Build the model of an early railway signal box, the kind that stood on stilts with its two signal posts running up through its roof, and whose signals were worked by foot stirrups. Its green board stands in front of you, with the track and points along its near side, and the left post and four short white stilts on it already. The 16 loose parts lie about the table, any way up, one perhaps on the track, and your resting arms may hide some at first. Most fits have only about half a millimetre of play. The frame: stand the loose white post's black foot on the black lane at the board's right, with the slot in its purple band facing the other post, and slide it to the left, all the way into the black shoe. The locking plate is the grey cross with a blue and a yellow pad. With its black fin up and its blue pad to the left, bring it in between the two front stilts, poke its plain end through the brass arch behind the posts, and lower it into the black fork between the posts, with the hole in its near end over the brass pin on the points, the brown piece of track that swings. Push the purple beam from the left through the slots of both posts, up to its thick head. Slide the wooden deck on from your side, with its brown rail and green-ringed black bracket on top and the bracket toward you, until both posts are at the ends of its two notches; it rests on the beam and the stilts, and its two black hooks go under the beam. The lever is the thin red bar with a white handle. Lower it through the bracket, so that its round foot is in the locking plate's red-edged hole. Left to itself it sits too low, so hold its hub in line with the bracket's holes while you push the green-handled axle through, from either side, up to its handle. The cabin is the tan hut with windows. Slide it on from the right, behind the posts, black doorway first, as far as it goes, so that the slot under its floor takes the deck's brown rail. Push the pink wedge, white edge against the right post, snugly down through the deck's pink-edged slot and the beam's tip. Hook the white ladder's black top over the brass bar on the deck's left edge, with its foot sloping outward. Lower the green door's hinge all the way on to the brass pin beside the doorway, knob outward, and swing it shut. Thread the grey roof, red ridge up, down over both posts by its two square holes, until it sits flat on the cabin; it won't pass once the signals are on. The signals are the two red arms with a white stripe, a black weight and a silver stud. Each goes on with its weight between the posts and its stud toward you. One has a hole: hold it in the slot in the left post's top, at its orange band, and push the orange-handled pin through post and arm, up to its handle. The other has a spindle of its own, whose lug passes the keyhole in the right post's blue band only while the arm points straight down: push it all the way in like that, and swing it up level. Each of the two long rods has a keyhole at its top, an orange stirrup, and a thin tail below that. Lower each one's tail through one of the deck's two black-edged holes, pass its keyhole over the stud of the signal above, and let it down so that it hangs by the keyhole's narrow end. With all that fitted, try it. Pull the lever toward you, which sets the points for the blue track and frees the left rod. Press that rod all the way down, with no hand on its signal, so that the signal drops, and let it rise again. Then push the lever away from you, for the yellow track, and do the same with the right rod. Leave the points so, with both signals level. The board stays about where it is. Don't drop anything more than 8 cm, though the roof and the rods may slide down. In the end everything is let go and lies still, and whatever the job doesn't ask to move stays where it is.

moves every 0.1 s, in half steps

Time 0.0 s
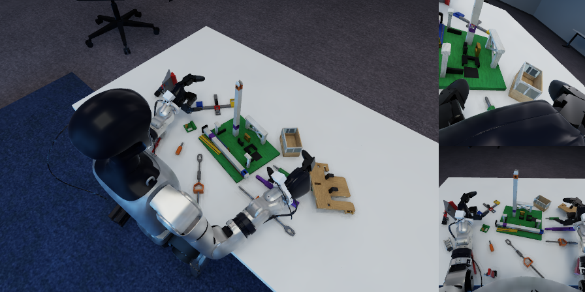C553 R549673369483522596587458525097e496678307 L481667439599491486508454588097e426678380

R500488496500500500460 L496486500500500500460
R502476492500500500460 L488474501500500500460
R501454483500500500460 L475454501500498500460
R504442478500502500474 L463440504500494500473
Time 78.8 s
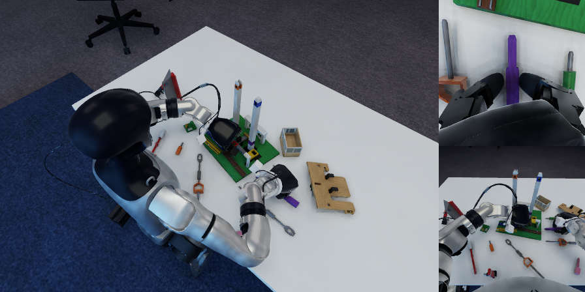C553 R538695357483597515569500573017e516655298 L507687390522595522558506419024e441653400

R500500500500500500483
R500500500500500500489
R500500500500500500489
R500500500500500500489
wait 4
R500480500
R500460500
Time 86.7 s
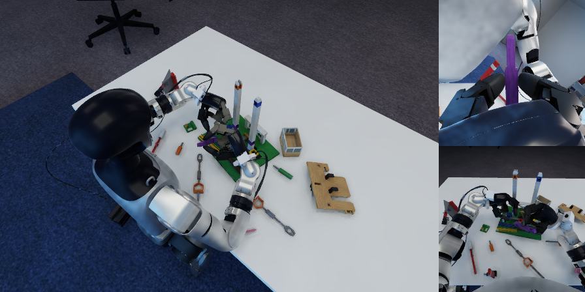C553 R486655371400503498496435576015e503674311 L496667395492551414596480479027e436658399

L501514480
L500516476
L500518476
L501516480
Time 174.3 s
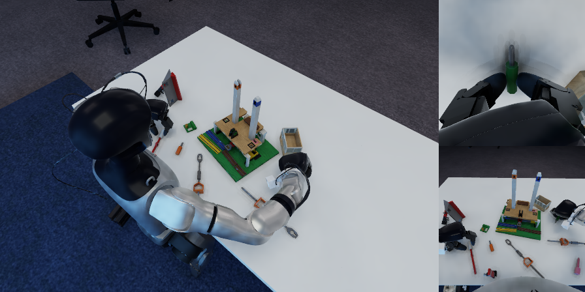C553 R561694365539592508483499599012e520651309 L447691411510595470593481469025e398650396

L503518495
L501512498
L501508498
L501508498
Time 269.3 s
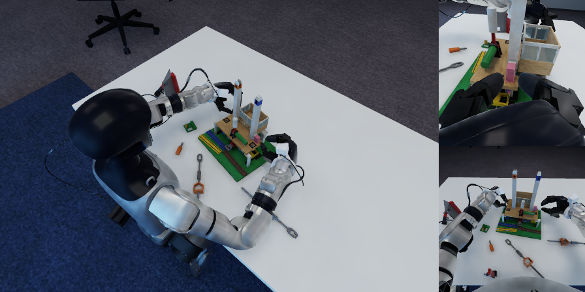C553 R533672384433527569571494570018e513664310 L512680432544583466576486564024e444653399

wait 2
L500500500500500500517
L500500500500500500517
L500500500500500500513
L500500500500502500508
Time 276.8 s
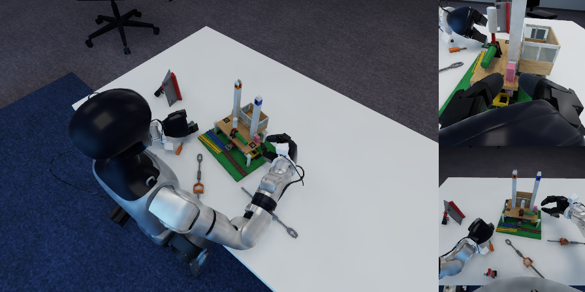C553 R533672384433527569571494570018e513664310 L469690419515564576599493486009e404652398

L500500500500500500495
L500500500500500500495
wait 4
L500480500
L498460499
L499446497
L500444496
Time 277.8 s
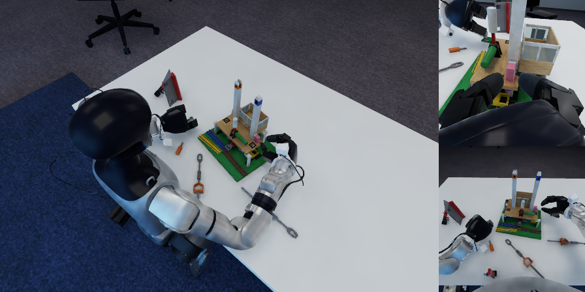C553 R533672384433527569571494570018e513664310 L469683419515563576599494486009e403648399

L502464496
L502486496
hold
hold
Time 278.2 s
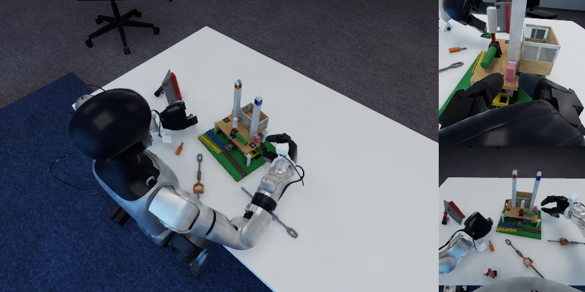C553 R533672384433527569571494570018e513664310 L469680419515564576599494486009e402646399

hold
L515492501486502493495
L532484502471502486495
L543480503462504482495
L545480504459502483495
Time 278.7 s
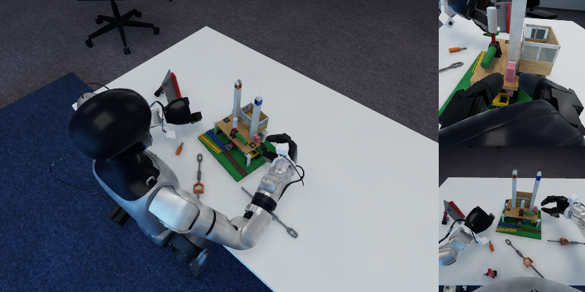C553 R533672384433527569571494570018e513664310 L474677420521574564598484486009e404645400

L547482504458502482495
L546480506458502480495
L545480508458502480495
L547478509458502480495
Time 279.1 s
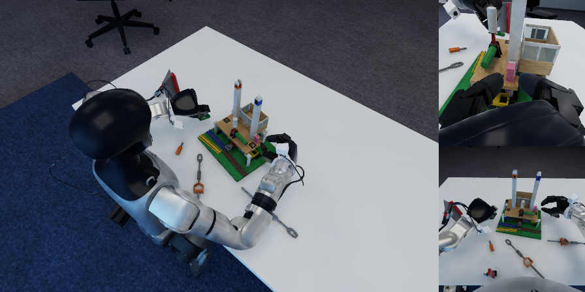C553 R533672384433527569571494570018e513664310 L482674421530585543595471491009e407645402

L547476509458502480495
L546474511461502479495
L546474511461502479495
L546472511459502478495
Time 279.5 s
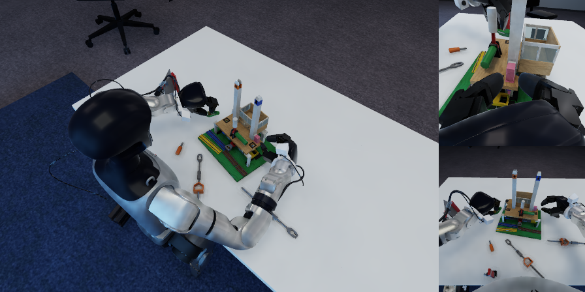C553 R533672384433527569571494570018e513664310 L490671422540589520591459499009e413646403

L546470511459502478495
L546470511459502478495
L546470511459500478495
L545470513459500478495
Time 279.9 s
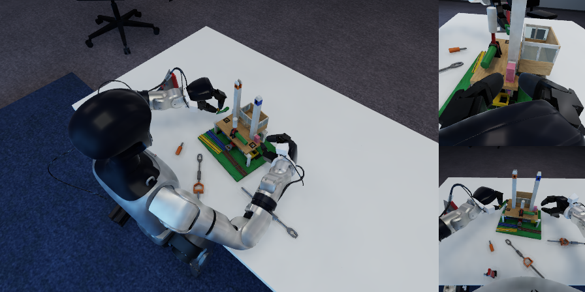C553 R533672384433527569571494570019e513664310 L498668423550586497586450509009e419648404

L545470513459500478495
L545468513459502478495
L546468511459502478495
L541470511461500479495
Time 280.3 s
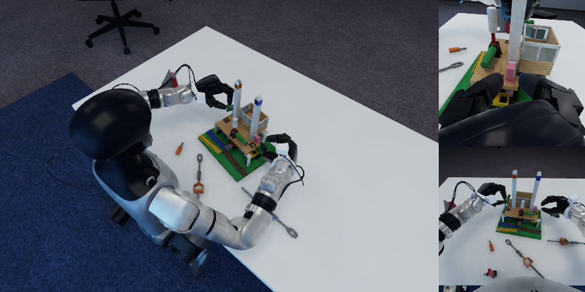C553 R533672384433527569571494570019e513664310 L506665424559577476580445521009e427650404

L528476511474500485495
L522478510479500488495
L523478507480500486495
L525478503480502486495
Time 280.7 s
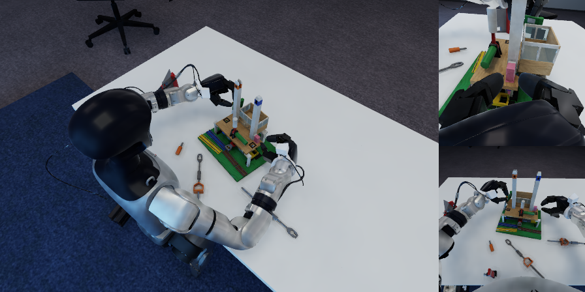C553 R533672384433527569571494570019e513664310 L511664425564569465577443530009e433652403

L520480505483500490495
L516486503488500492495
L516492499492500494495
L518494495494502493495
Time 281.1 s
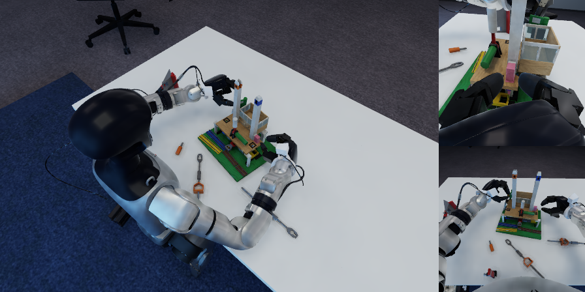C553 R533672384433527569571494570019e513664310 L513664425566564461575443534009e437652402

L516494494494502493495
L512492497496500494495
L507488499
L505486498
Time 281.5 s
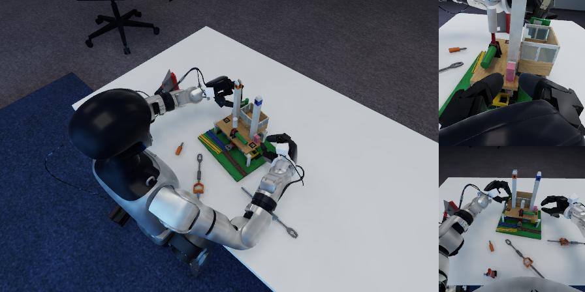C553 R533672384433527569571494570019e513664310 L514665425567562459574443535009e438653401

L505486498
L505488498
L504488500
L504490500
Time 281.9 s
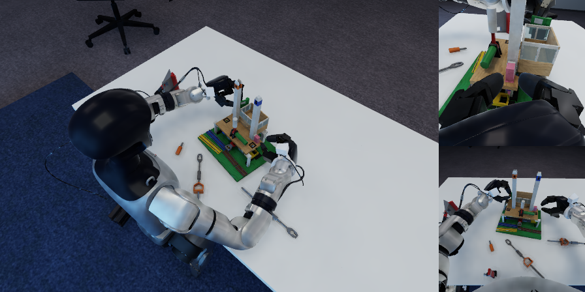C553 R533672384433527569571494570019e513664310 L515664425568561459574442535009e438653401

L503494499
hold
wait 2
L503502499
L504504497
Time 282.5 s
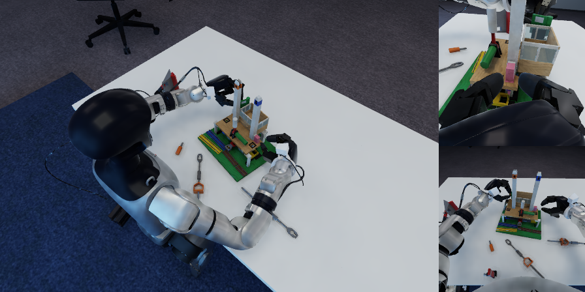C553 R533672384433527569571494570019e513664310 L515663425568561459573442535009e439652401

L504506500499502502495
L502508501
L502508501
L500506500
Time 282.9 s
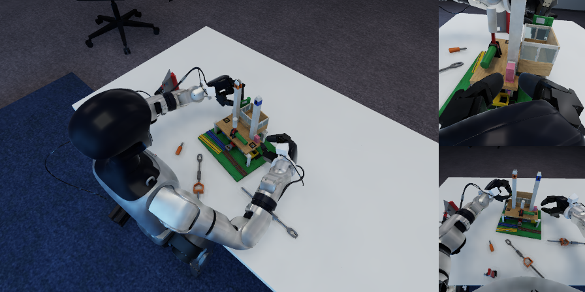C553 R533672384433527569571494570019e513664310 L516664425568560459573442535009e440652401

L501504498
L498504499
L498504499
hold
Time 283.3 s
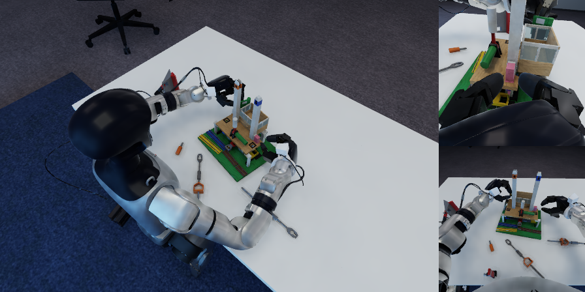C553 R533672384433527569571494570019e513664310 L516664425568561458574442535009e440652401

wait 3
L500504500
L500508500
L499510502
L500512500
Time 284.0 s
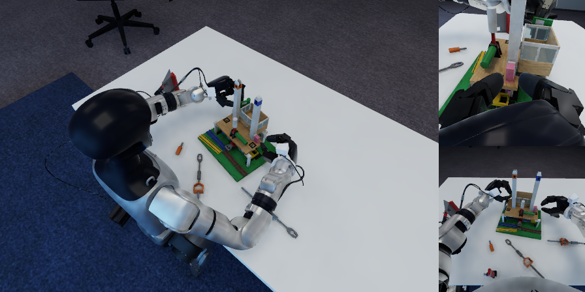C553 R533672384433527569571494570019e513664310 L516665425567561458574442535009e440652400

L500512500
L500514500
L500512500
L499510502
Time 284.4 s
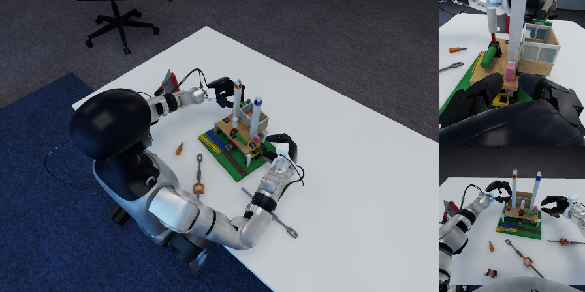C553 R533672384433527569571494570019e513664310 L516666425568561458574442535009e441653400

L500506500
L500506500
L500506500
L499506502
L499504502
hold
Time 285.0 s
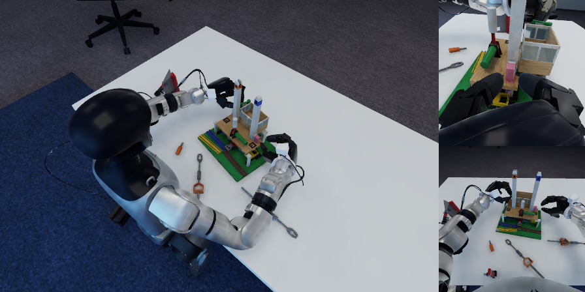C553 R533672384433527569571494570019e513664310 L516666425567561458574442535009e441653400

hold
hold
L500506500
L500510500
L500512500
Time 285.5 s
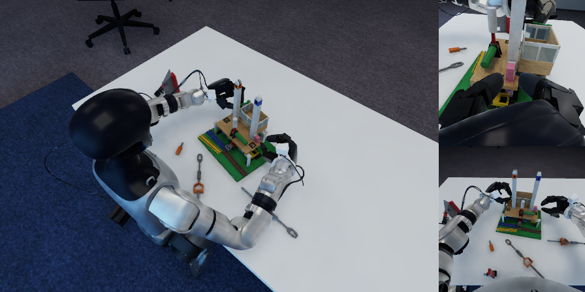C553 R533672384433527569571494570019e513664310 L516667425567561458574442535009e442653400

L500512500
L500512500
L500512500
L500506500
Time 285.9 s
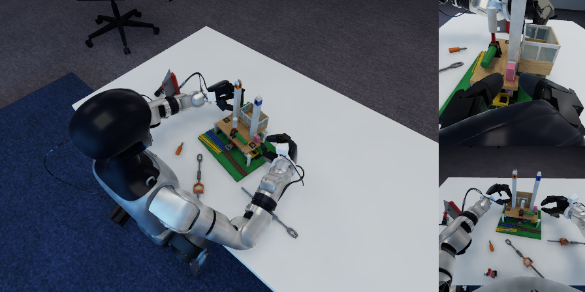C553 R533672384433527569571494570019e513664310 L516669425568560458573442536009e443654399

hold
hold
hold
L499502497500488500495
L498500495500476500495
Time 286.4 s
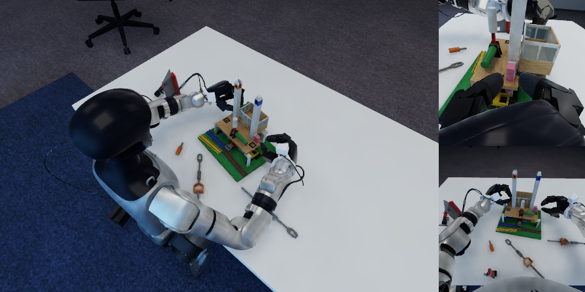C553 R533672384433527569571494570019e513664310 L516669424570560461571441538009e441655399

L500498491500468500495
L502500490499468502495
L502500492499466502495
L499500493500466500495
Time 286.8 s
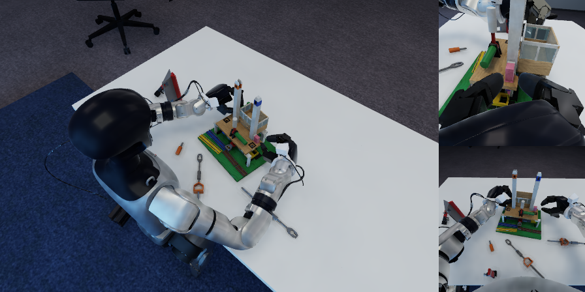C553 R533672384433527569571494570019e513664310 L516669423576560475563441552009e436658399

L497500496502478501495
L498500499502490501495
hold
hold
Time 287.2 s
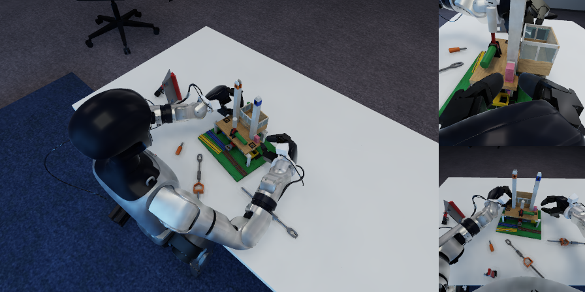C553 R533672384433527569571494570019e513664310 L515669422577560481559441555009e435659399

hold
L499500502500498500515
L499500502498498499515
L499500502498500499511
L500498500500500500507
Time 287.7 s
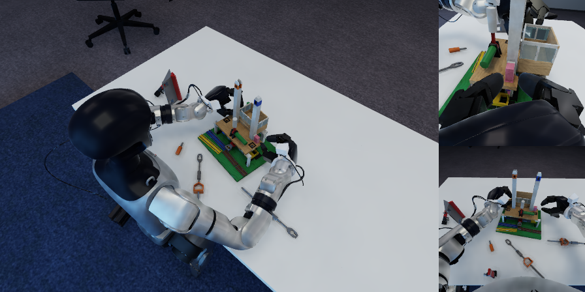C553 R533672384433527569571494570019e513664310 L515670423577561481559442556013e435659399

L501496498501502498506
L501496498501500498505
L501496498501502498505
L500496500500500500505
L500496500500500500505
L500498500500500500505
hold
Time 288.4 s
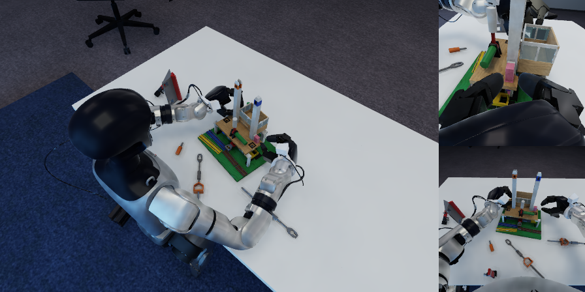C553 R533672384433527569571494570019e513664310 L515670422577560481559442556014e435659399

hold
L487492505502500501500
L475484510504500502500
L456478514512500508500
L445476518516502512500
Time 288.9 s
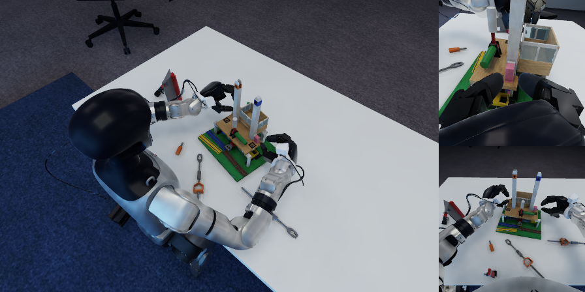C553 R533672384433527569571494570019e513664310 L509667425575564484561441553014e430657401

L440480520526502519500
L443486522531504524500
L445494523534504525500
L448500522535504528500
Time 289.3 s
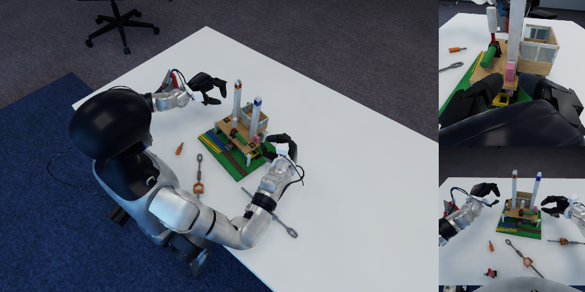C553 R533672384433527569571494570019e513664310 L499663430565576497570441540014e420651403

L450498521538504527500
L449498522538504527500
L449496524536504526500
L448494526536504526500
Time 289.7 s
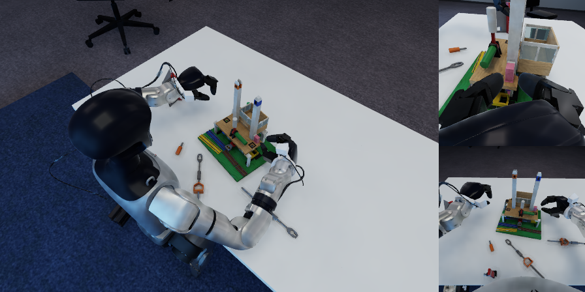C553 R533672384433527569571494570019e513664310 L489663434552584514580446526014e413645404

L450494527538504527500
L450496527538502527500
L448496526538502527500
L447496528538502527500
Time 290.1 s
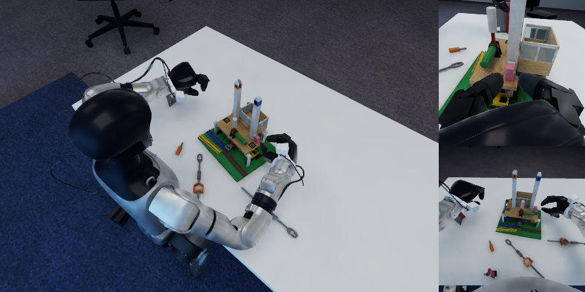C553 R533672384433527569571494570019e513664310 L480661438538586533589456512014e407640403

L446496530538502527500
L446496530538502527500
L446494530538502527500
L446496530536502526500
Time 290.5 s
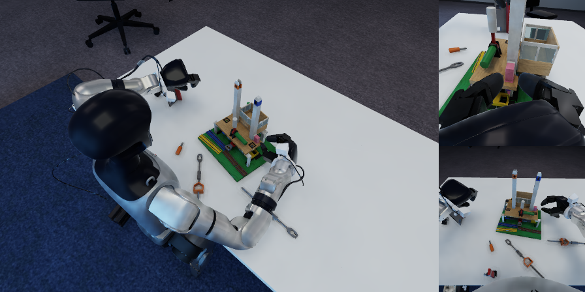C553 R533672384433527569571494570019e513664310 L471660442525582552596470501014e403635401

L443494526536502526500
L441492525538502527500
L461498517525500518500
L466500515521500517500
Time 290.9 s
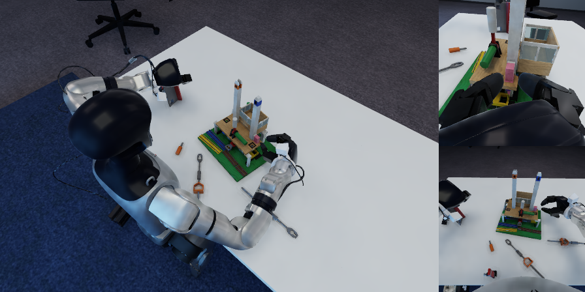C553 R533672384433527569571494570019e513664310 L464659445515573567599484495014e399631398

L464498514521500517500
L459496516523500517500
L472500511515498511500
L475500510512498508500
